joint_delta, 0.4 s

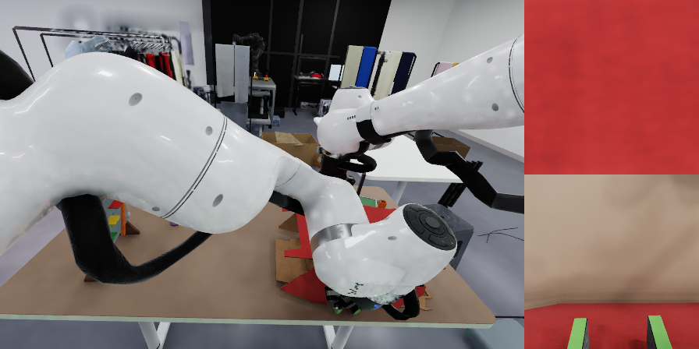R joints 8 10 11 -111 -3 122 24, 568 -216 116, 1 0 -100, -3 -100 0, 44. L joints -50 30 -21 -101 32 130 -86, 286 -211 13, 25 -1 -97, -2 -100 0, 37. Camera -19 17 532, 87 -3 -49, -1 -100 6

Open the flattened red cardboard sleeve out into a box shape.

R484455492444515508460501 L435543533572560462435499
